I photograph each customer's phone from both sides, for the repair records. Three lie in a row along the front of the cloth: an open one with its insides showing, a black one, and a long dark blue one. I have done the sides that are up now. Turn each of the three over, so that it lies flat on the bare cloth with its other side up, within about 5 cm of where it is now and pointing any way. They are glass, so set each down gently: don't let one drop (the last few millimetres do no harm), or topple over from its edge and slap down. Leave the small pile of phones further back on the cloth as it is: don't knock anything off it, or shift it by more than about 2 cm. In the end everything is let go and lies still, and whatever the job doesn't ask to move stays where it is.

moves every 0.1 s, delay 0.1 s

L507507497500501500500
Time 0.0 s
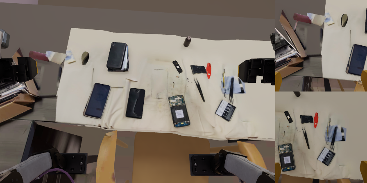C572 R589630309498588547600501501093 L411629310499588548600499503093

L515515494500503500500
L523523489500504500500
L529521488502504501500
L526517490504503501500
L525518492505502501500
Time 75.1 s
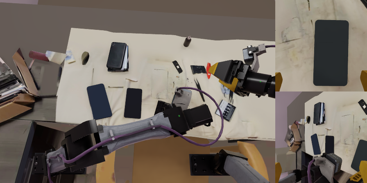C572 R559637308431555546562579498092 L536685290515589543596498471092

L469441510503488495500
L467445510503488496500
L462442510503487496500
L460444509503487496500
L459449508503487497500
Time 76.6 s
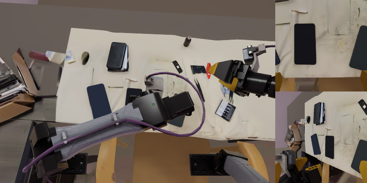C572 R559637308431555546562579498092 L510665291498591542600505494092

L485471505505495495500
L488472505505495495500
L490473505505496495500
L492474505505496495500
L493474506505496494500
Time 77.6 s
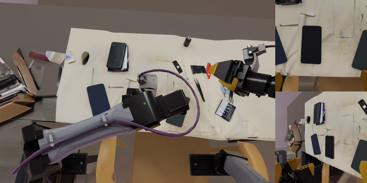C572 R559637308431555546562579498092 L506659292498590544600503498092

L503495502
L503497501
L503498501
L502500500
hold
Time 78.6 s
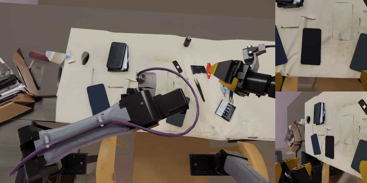C572 R559637308431555546562579498092 L506657293499589545600501499092

hold
hold
hold
hold
hold
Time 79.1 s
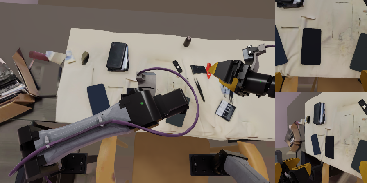C572 R559637308431555546562579498092 L506657293499589545600501499092

hold
hold
hold
hold
hold
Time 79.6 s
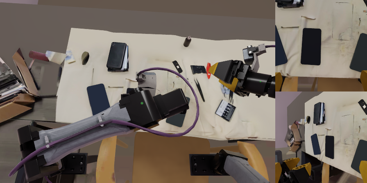C572 R559637308431555546562579498092 L506657293499589545600501499092

done
